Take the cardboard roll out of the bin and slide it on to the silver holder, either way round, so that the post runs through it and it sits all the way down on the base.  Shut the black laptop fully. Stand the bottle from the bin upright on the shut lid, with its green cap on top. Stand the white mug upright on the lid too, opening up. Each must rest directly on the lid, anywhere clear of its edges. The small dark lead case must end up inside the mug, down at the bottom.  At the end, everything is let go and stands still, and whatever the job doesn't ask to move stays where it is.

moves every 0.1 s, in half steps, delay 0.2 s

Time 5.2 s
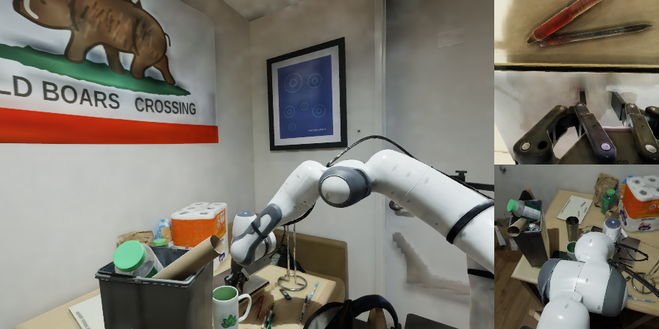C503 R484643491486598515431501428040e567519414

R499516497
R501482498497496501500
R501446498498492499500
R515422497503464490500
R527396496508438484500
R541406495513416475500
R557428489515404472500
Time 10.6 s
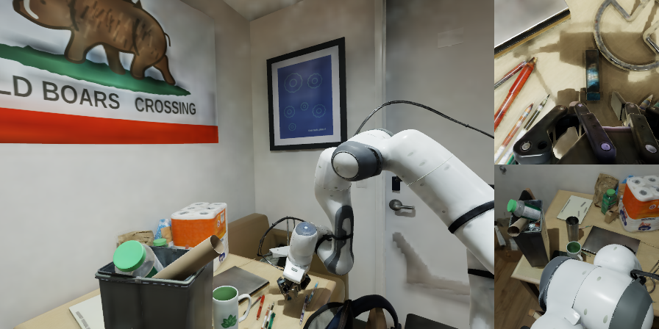C503 R540646489490592539596499527040e580501414

R487514511
R492512507500498500460
R494508503500500500460
R497502501499500502463
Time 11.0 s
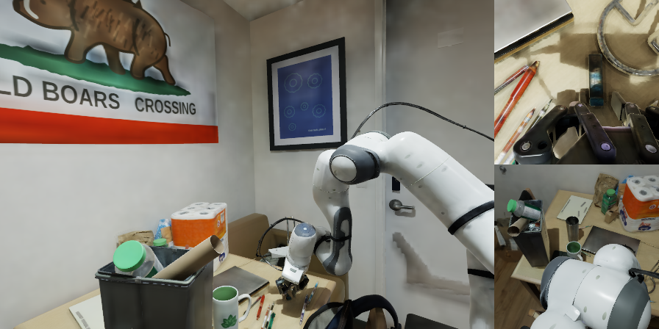C503 R538647490489591539596500527039e578503414

R498500499499500502474
R502476496498500499482
R504450497498500499482
R504426497498500499482
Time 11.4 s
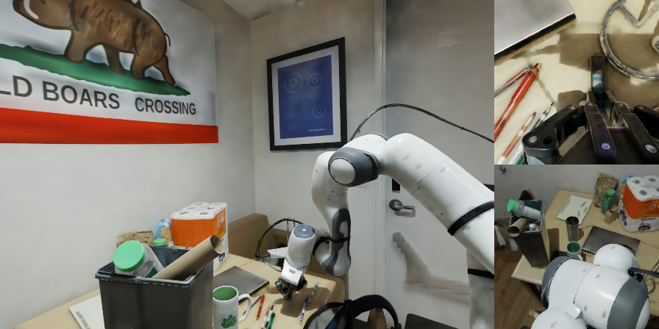C503 R537648491489591540596500528018e578504415

R510404498
R516416495
R524440485
R525466477
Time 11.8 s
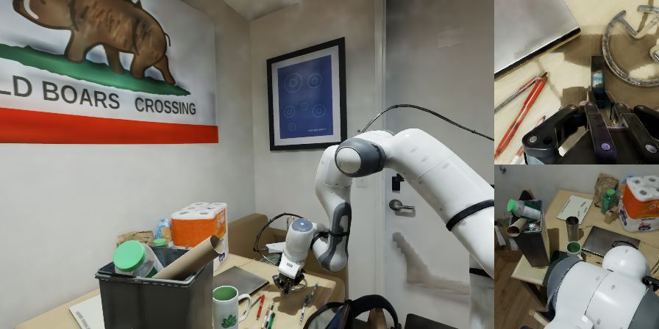C503 R534641493487591540596502527018e584499417

R522482475497500494490
R521488477497500494490
R519488481498500495490
R517486484
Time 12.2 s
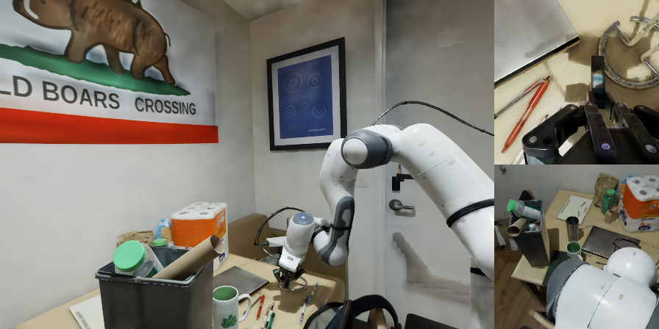C503 R535637493487591540596502527018e589495416

R514486491
R507490495
R503496499
hold
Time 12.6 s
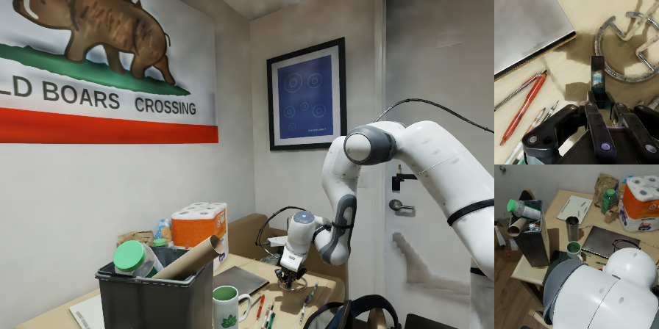C503 R537636491489591539596500527018e590493415

R496504503
R496506503
R496506503
R496506503
R496506503
R496506503
R496506503
R496504503
R495504504
R495502504
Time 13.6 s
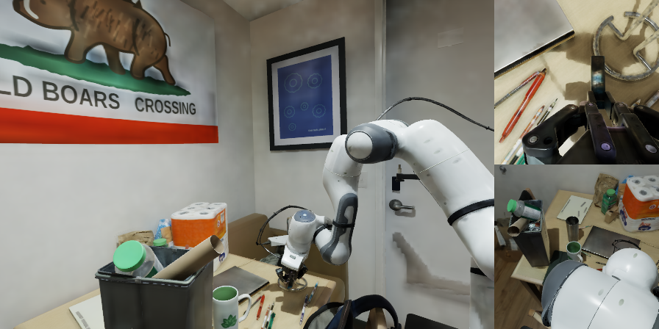C503 R538635490489591539596500527018e590492414

R495500504
R495500504
R495500504
R498500504
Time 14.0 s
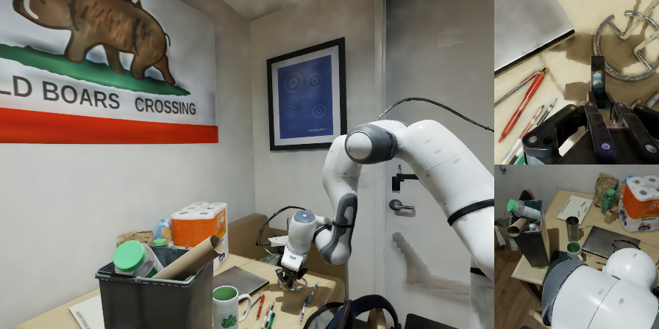C503 R538635490489591539596500528018e590493415

hold
hold
hold
hold
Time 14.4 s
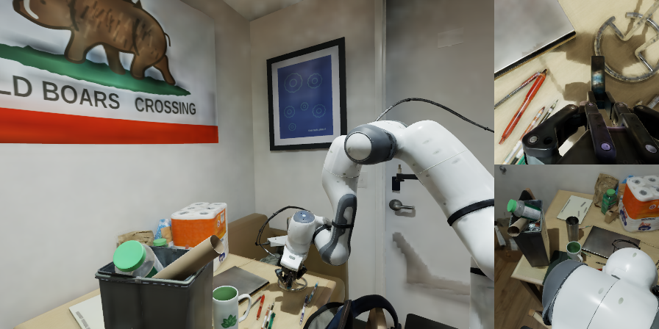C503 R537635491489591539596500528018e590493415

hold
hold
R482476484494510503490
R465452468488518505490
R444414443480530508490
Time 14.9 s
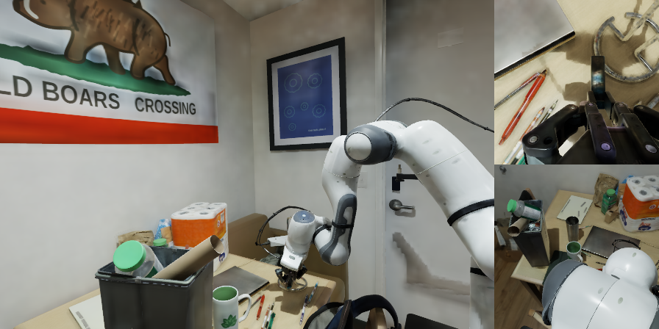C503 R537635491489591539596500527018e590492415

R435382425475538509490
R436360410470542509490
R445354399469544508490
R450358393467544507490
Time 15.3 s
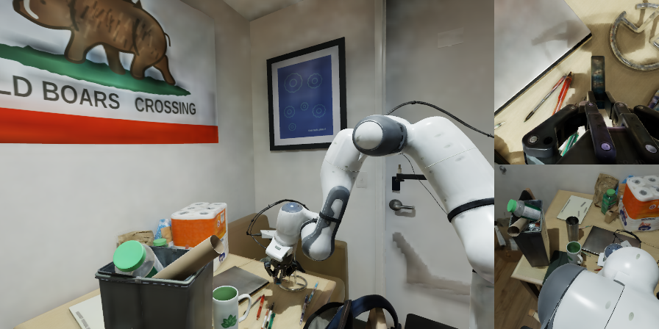C503 R525626485488594533599510508018e595488413

R450364393466546509490
R447368393463550510490
R443372398462556512490
R435380396457564513490
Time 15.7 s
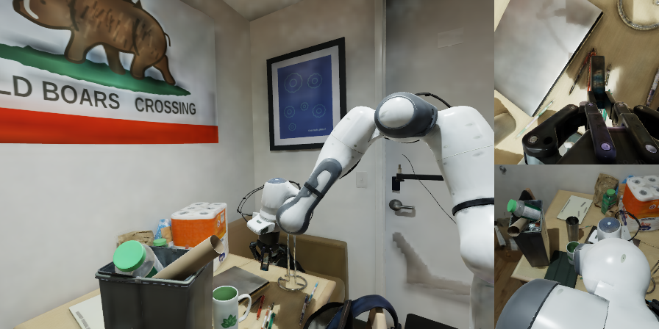C503 R512606471487597520597517481018e600480403

R430390393453570516490
R418416389450574519490
R411438386449578521490
R398474384447578520490
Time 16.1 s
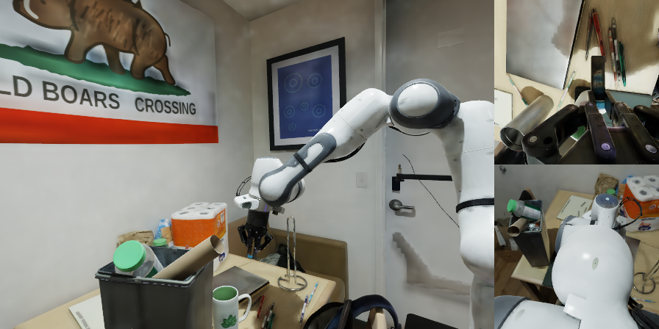C503 R499588457481598505582519446018e602476396

R392498383447576520490
R407534406456560515490
R423562431467546512490
R454556462478526507490
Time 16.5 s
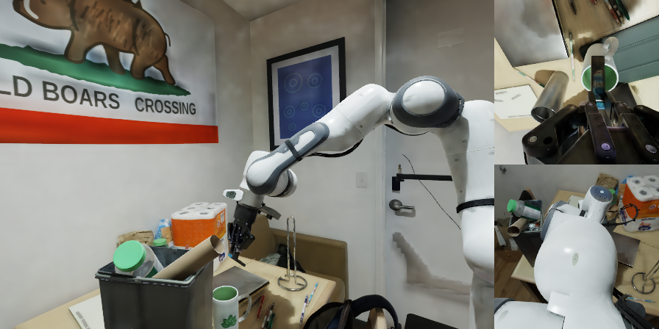C503 R484583441468594491551509414018e600476394

R476536481487512504490
R489510490492504503490
R493492492
R493486492
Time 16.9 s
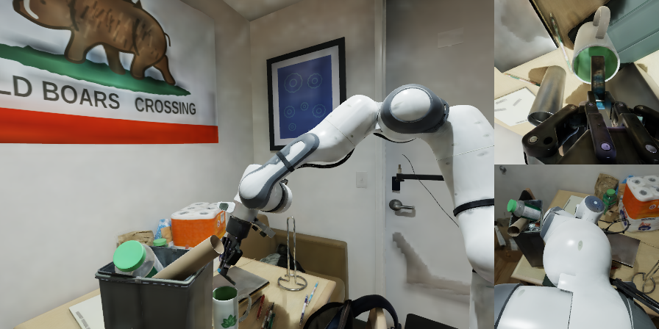C503 R477592435463592487536501407018e595479397

R496488491
R500492491
R504496493
R507498495
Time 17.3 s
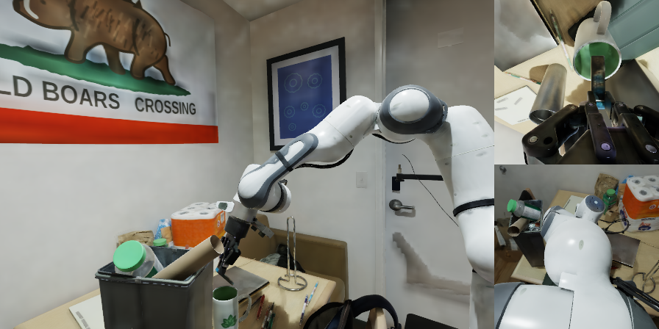C503 R476591435462591486535501406018e595480398

R508500497
R507500499
R505500498
R504498497
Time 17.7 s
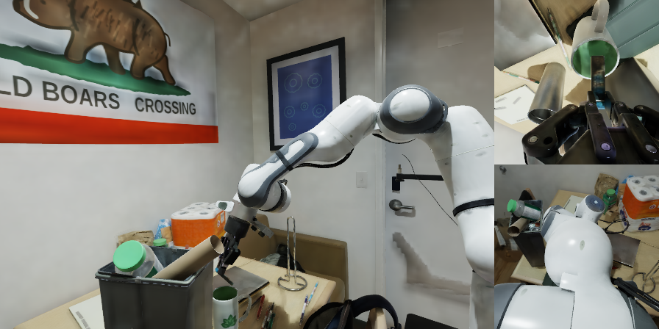C503 R476591434462591485535500406018e595480398

hold
hold
hold
hold
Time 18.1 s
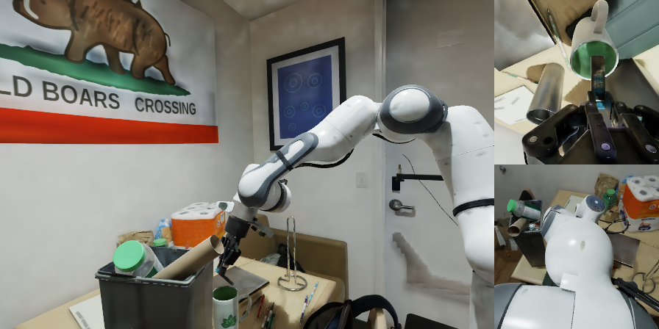C503 R476591434462591485536499407018e595480398

hold
hold
hold
hold
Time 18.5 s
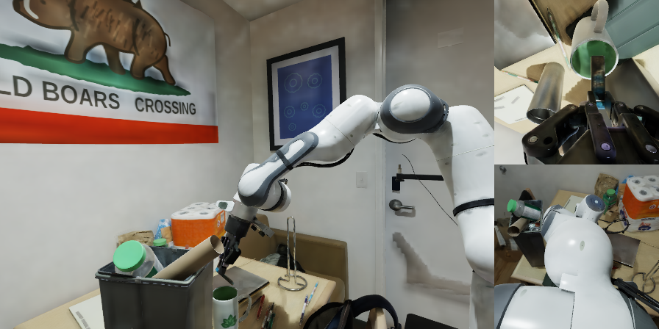C503 R476591434462591485537500407018e596479398

hold
R500526500
R498550499
R497578501
R491598504
R487608507
R486610506
R486600506
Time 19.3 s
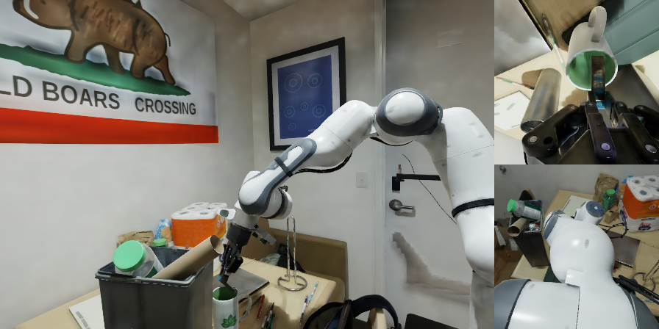C503 R477599433463592484537498407018e594482400

R488588505
R488562505
R489540508
R489524508506500501490
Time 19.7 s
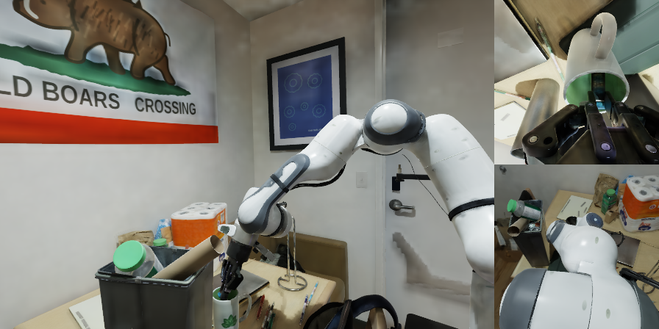C503 R477610433463591483537498407018e590486405

R488514510506500501490
R486514509506500501490
R486514509506500501490
R488512505504500500514
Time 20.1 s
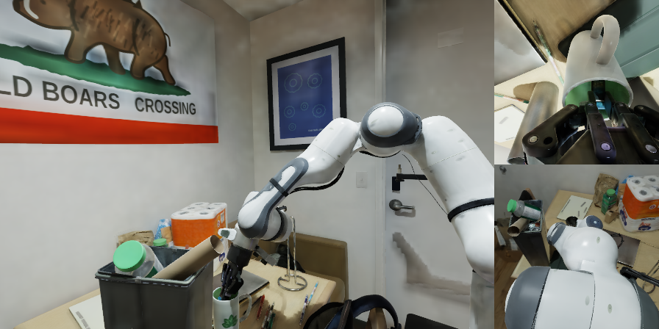C503 R477613433463591483537498407018e588488406

R491510504504500500509
R491506504502500501509
R493502505
R495472504
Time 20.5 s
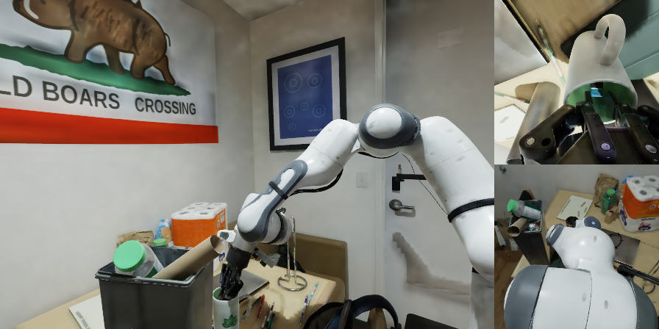C503 R476615433462592485537500407026e587489406

R499444502
R503418499
R510400494
R514416491
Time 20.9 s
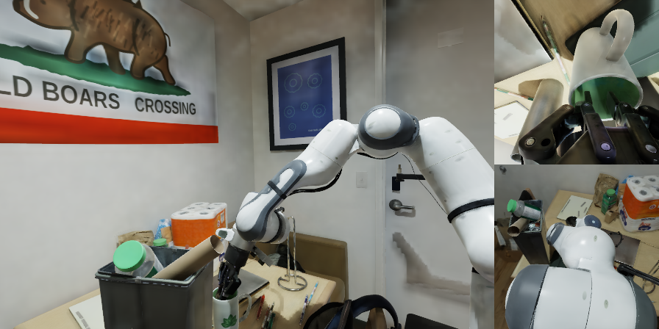C503 R475614434461591486537501407027e587489406

R517444489
R520472488496502495500
R523490487496502495500
R523494487496502495500
